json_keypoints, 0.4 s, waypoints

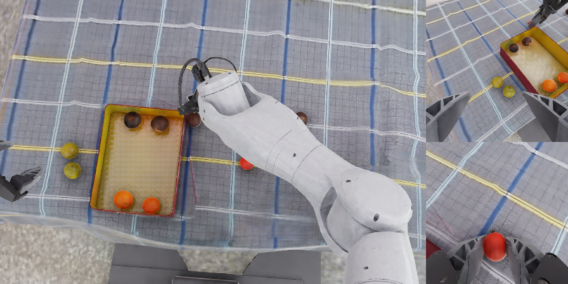R 511 43 18, 37 22 -90, 50 -87 -1, 29. L 300 373 171, 49 -30 -82, -53 -85 0, 75. Camera 148 -12 1035, 25 2 -97, 10 -100 0
{"right": {"points": [466.7, 17.2, 126.1, 498.5, 64.6, 17.7, 523.1, 22.2, 17.4]}, "left": {"points": [240.8, 408.7, 269.4, 274.6, 332.3, 171.1, 324.6, 412.8, 171.3]}}

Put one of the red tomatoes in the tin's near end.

{"right": {"points": [466.5, 18.2, 156.2, 500.7, 61.1, 47.6, 520.8, 25.6, 47.6]}, "left": {"points": [240.9, 408.6, 268.7, 274.9, 332.4, 170.4, 324.8, 412.8, 170.8]}}
